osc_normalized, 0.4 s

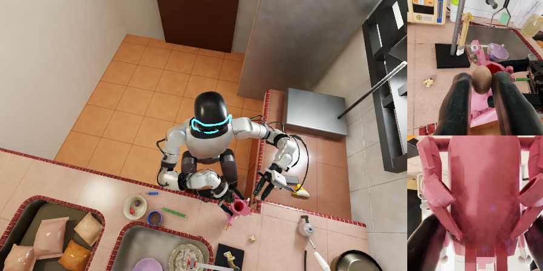R 293 79 247, 61 61 -50, -69 72 3, 62. L 273 164 325, 70 -64 -31, -58 -77 27, 17. Camera 371 -66 1127, -43 5 -90, 12 99 0

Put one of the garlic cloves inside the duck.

[0.000, 0.000, 0.000, 0.000, 0.000, 0.000, 0.44, 0.051, -0.239, -0.006, 0.144, -0.024, -0.222, 0.71]
